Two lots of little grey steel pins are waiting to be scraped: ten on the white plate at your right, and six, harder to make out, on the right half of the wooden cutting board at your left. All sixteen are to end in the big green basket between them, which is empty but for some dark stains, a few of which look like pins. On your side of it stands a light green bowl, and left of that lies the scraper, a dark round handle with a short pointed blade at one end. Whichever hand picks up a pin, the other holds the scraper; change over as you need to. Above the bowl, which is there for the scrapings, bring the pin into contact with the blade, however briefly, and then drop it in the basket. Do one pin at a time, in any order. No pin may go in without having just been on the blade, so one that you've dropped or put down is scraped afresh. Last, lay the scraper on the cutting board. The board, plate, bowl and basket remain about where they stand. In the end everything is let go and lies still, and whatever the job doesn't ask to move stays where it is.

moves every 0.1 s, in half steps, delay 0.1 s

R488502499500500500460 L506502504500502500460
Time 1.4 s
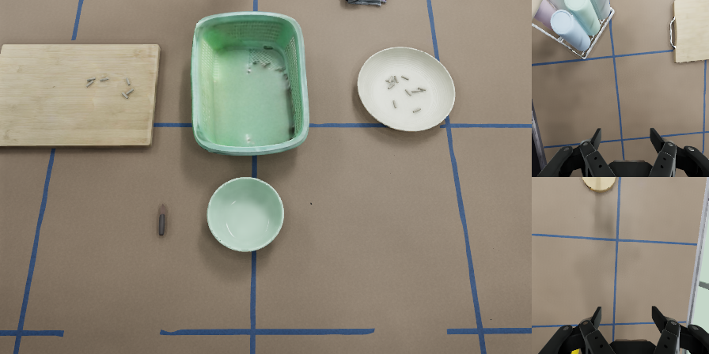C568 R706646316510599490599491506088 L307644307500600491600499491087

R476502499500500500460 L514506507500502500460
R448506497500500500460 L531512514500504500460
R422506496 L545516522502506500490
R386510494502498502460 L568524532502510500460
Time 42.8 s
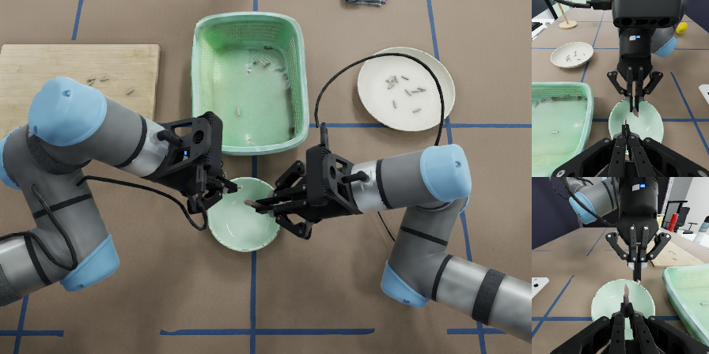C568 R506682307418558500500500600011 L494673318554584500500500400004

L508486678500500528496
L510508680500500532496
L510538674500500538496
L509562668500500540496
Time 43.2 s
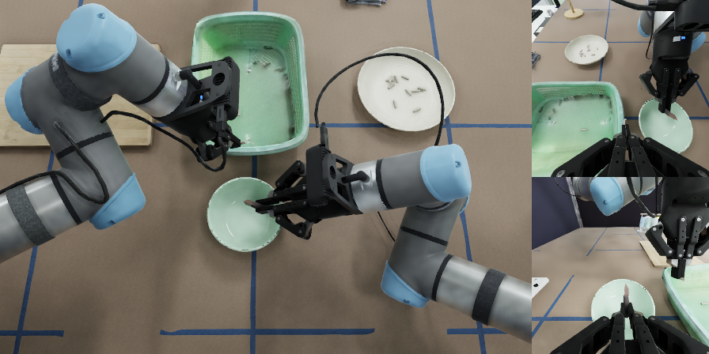C568 R506682308418558500500500600011 L496673339543590500500500400004

L506574652500500540496
L506578638500500538496
L502566612500500532496
L501554588499500526496
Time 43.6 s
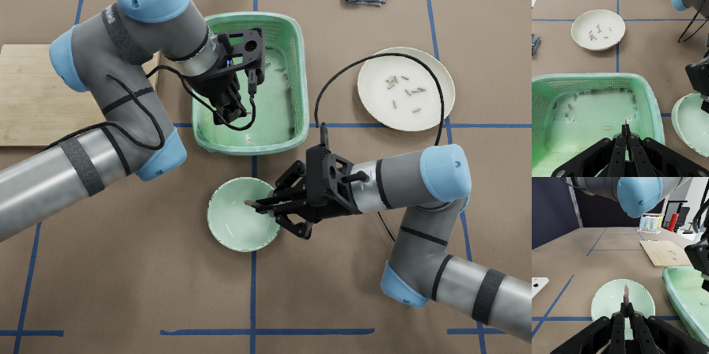C568 R506682308418558500500500600011 L497681355530595500500500400004

L497534558501500518496
L496520536501500510496
L495510522
L495504512
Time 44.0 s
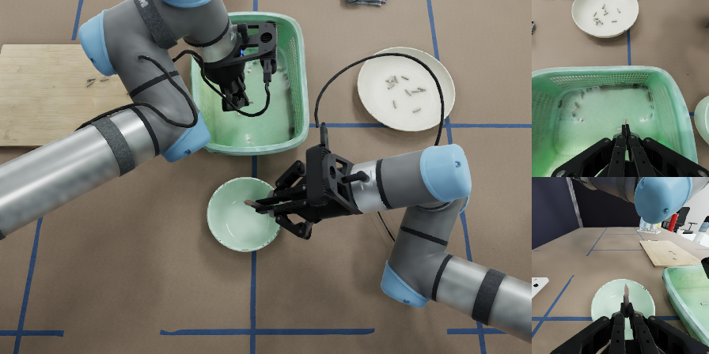C568 R506682308418558500500500600011 L497686363521598500500500400004

L496500508
L496498506
L496498506
L496498506
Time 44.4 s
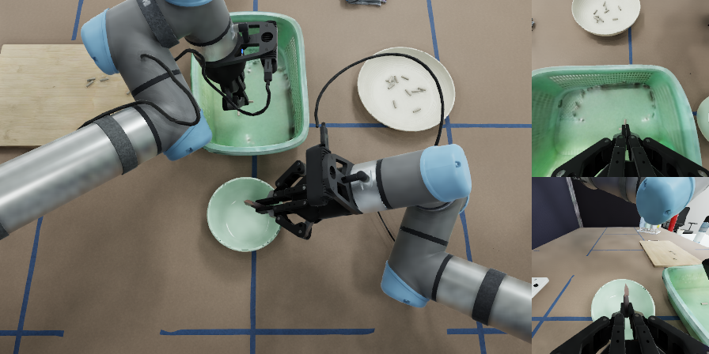C568 R506682308418558500500500600011 L497686364521598500500500400004

L496498506
L496498504
L498498504
L498498504
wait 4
L500500500500500500514
L500498500500500500513
L492486500498496502513
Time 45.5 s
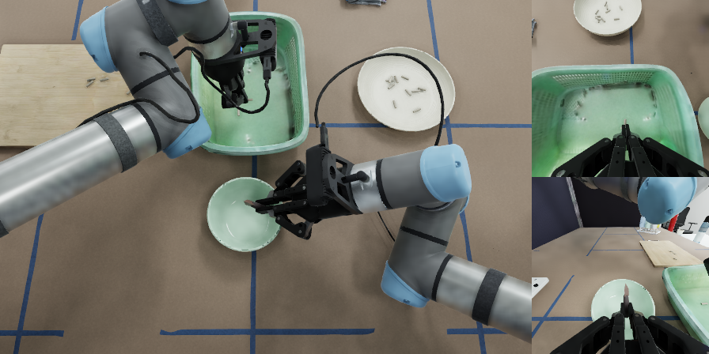C568 R506682308418558500500500600011 L497686364521598500500500400004

L484474501498494502513
L460444502496486506507
L436422506494478508500
L396412510493464514500
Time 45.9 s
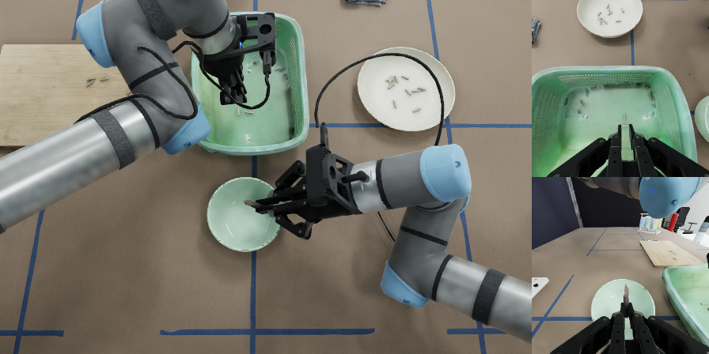C568 R506682308418558500500500600011 L495681365520598500503499400017

L365406514493452518500
L329430516491440525500
L301454519491430527500
L285492520493422526500
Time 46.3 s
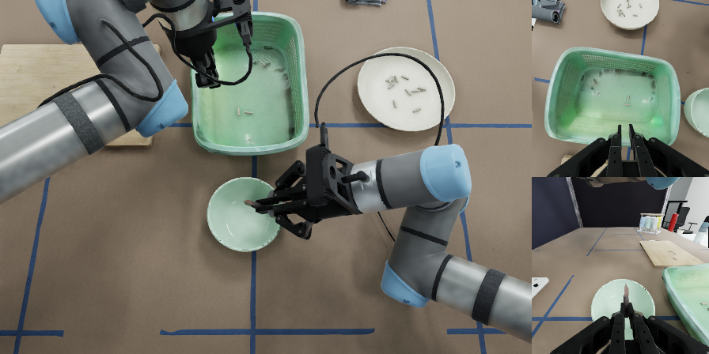C568 R506682308418558500500500600011 L479671367512599500523497403017

L275524522493420526500
L285562520495422520500
L299592519497428516500
L333604515499440510500
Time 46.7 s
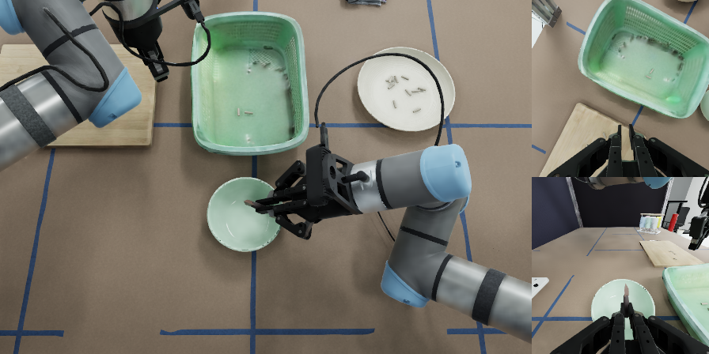C568 R506682308418558500500500600011 L453675370502600500553499415017

L363612514498450506500
L402596507500466504500
L434578504500478502500
L460552500500486500500
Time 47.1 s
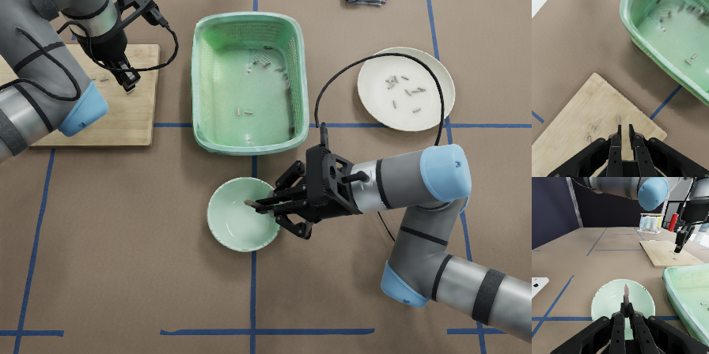C568 R506682308418558500500500600011 L439685371500600500567500426017

L478534497500492500500
L488522495
L494514494
L496510494
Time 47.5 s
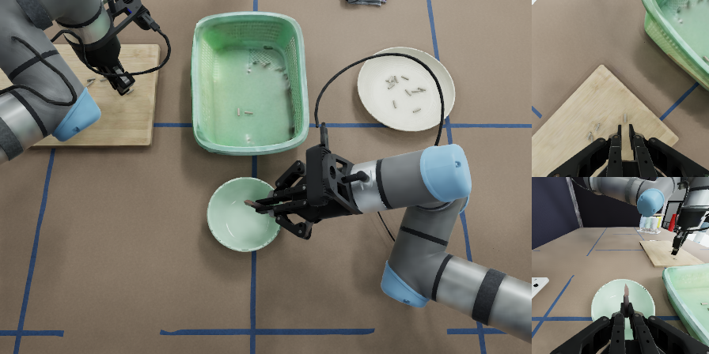C568 R506682308418558500500500600011 L436690372500600500571500429017

L496508494
L498508494
L498506496
L500504496
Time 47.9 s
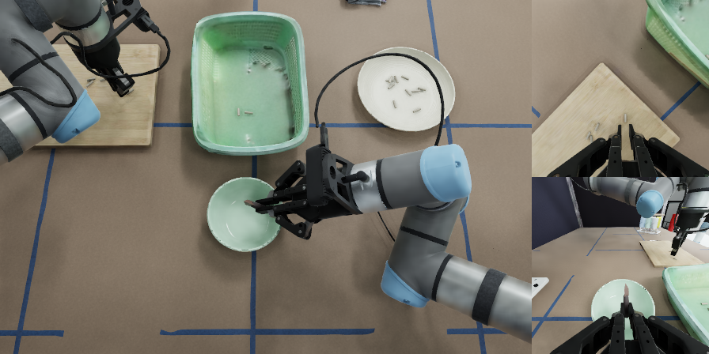C568 R506682308418558500500500600011 L435690372500600500571500430017

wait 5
L502500502
L502502504
L504508506
L506514508
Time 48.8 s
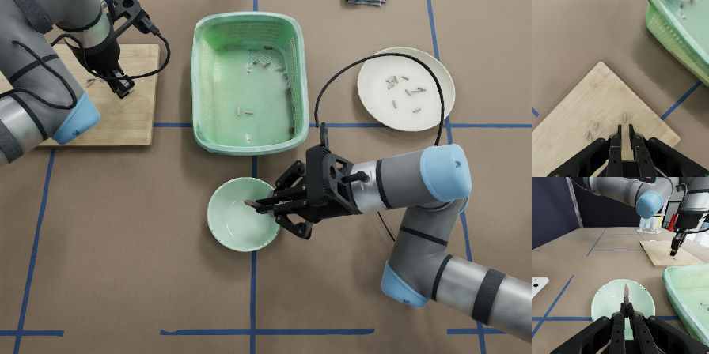C568 R506682308418558500500500600011 L435691371500600500571500430017

L510518507
L510520507
L508518506
L508516506
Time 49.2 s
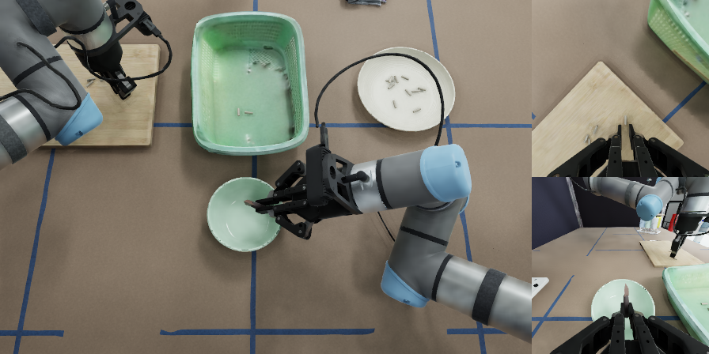C568 R506682308418558500500500600011 L436694372500600500571500430017

L506510504
L506506504
L504502504500502500483
L504500504500502500483
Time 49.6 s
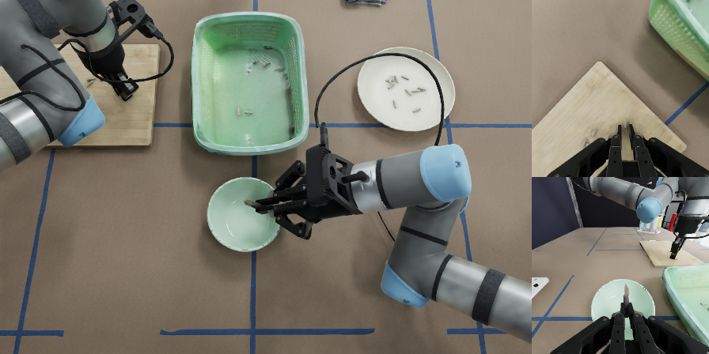C568 R506682308418558500500500600011 L436695372500600500571500430017

L504498502500502500483
L504498502
L504498502500500500493
L504498502
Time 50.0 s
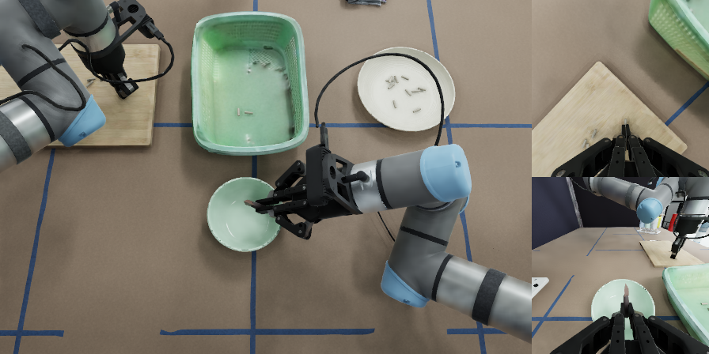C568 R506682308418558500500500600011 L436695372500600500571500429004

L504498502
L504498502
L504498502
hold
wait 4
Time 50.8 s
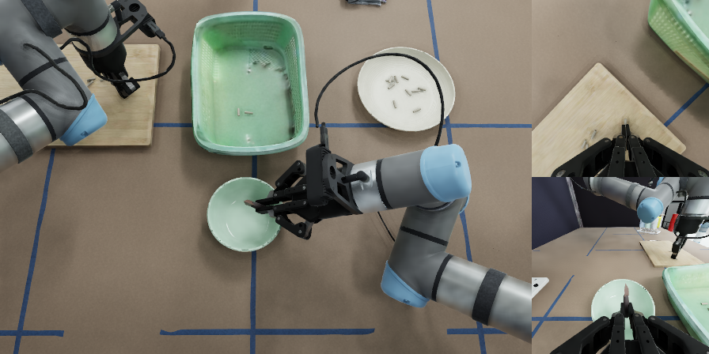C568 R506682308418558500500500600011 L437695372500600500571500429004

hold
L500490498
L500480498
L511456479500510496496
L518436463500518492496
L534414428501532484496
L550396399503546478496
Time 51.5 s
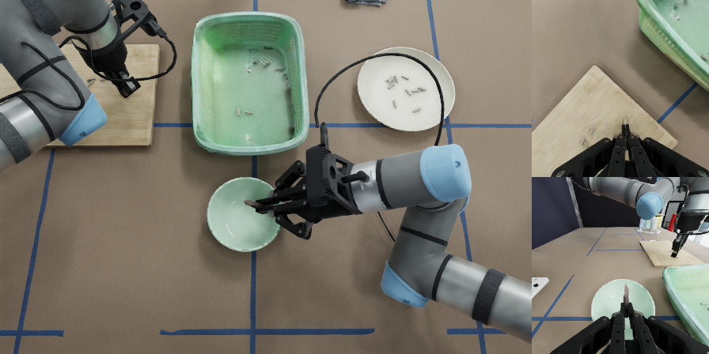C568 R506682308418558500500500600011 L439689369502600499567499426004

L573396368506556472496
L589402343508564465496
L611424326510566459496
L624440319513566453496
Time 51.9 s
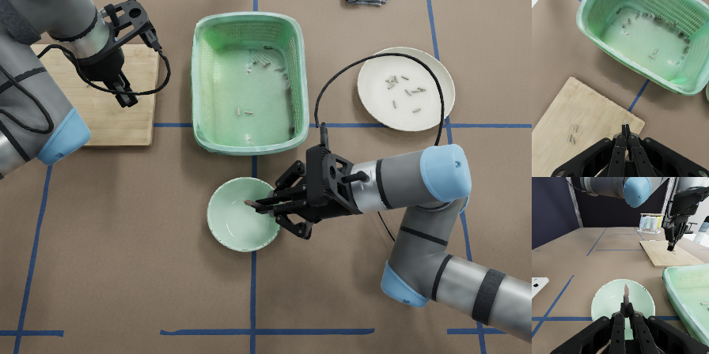C568 R506682308418558500500500600011 L447679357512599500551494414004

L640464316515564447496
L650482315517560443496
L654496321519554443496
L659504325521550445496
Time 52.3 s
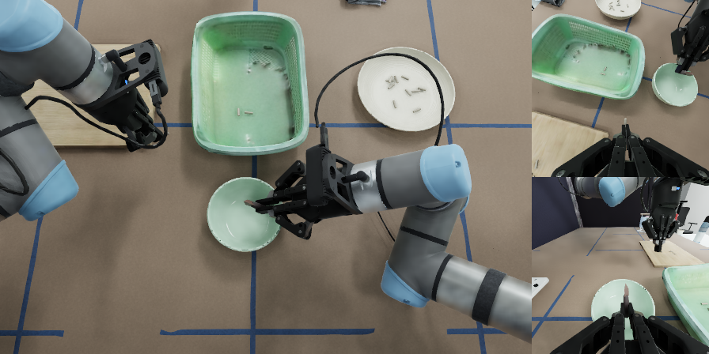C568 R506682308418558500500500600011 L463674335532595500525492403004

L652508345519542451496
L647512364518534459496
L626512397512524469496
L608514426509514479496
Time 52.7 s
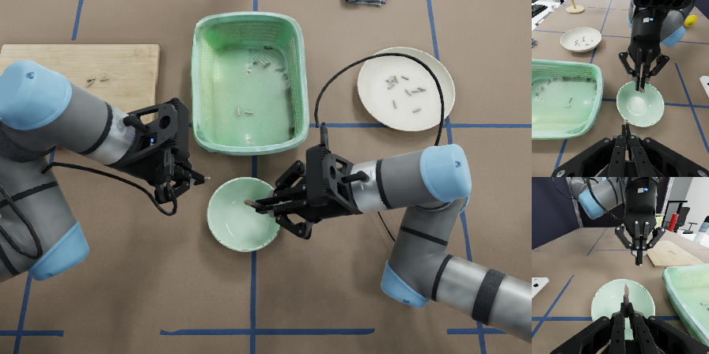C568 R506682308418558500500500600011 L482675316551586500505497400004

L584510453505508488496
L563508472504504494496
L541504486
L528502492
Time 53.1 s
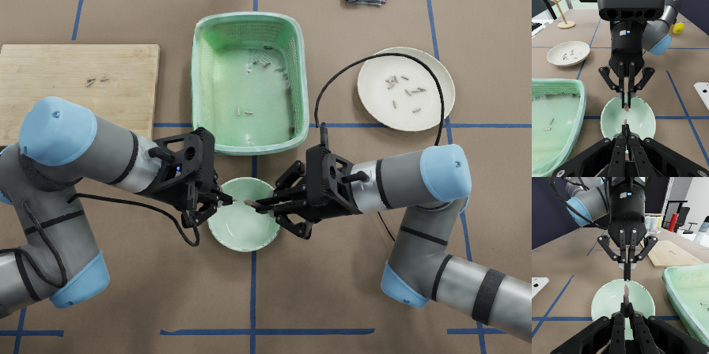C568 R506682308418558500500500600011 L494676309557582500500500400004

L516502497
L508502498
L504502500
hold
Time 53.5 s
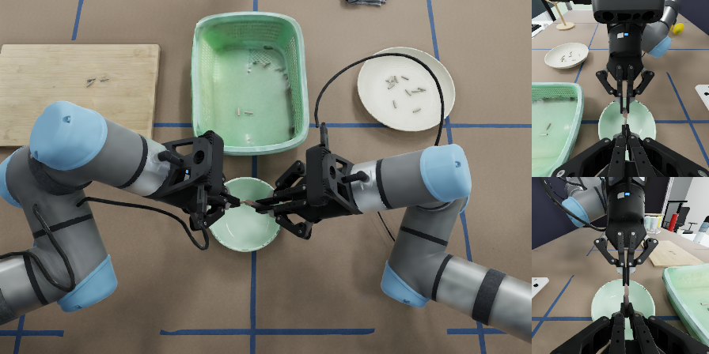C568 R506682308419558500500500600011 L496676309557582500500500400004

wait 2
L496496502
L490494505
L486486529500500502496
L483478551500500504496
L483466597501500510496
L489458635501500516496
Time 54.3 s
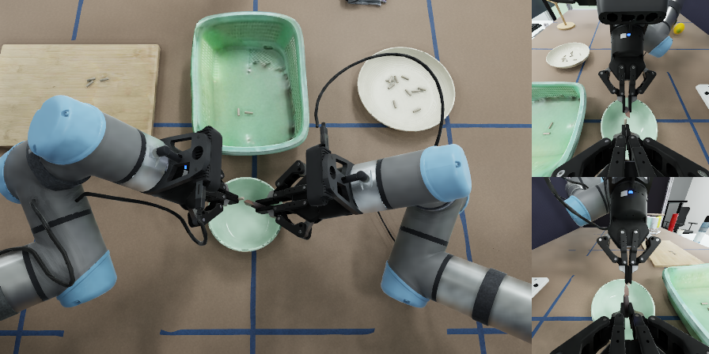C568 R506682308419558500500500600011 L495675311556583500500500400004

L495466665499500524496
L498478686500500530496
L496512688500500538496
L492542687500500544496
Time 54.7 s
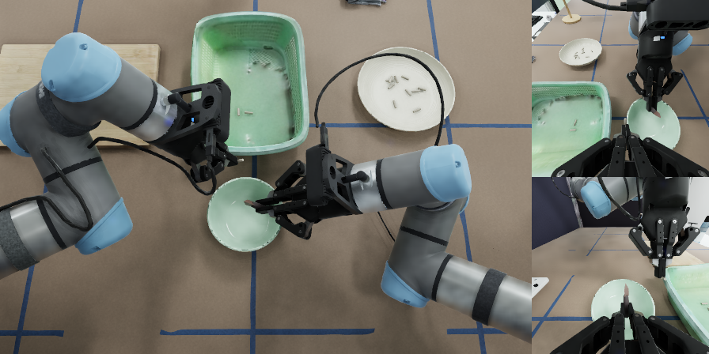C568 R506682307418558500500500600011 L494672332547588500500500400004

L487566669501500546496
L482580649501500546496
L483574619500500538496
L483562593500500532496
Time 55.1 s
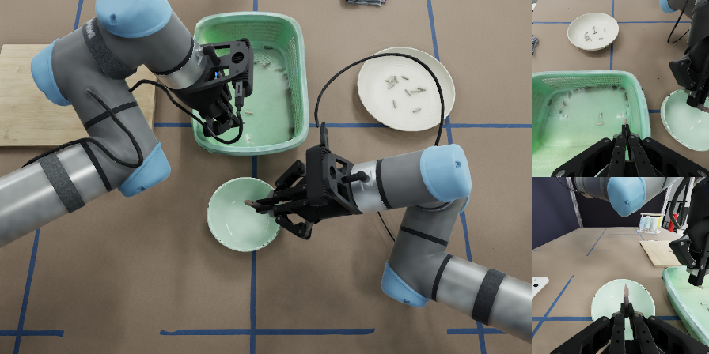C568 R506682307418558500500500600011 L493681351530595500500500400004

L487542561499500520496
L490524539501500512496
L493510522500500506496
L495504514
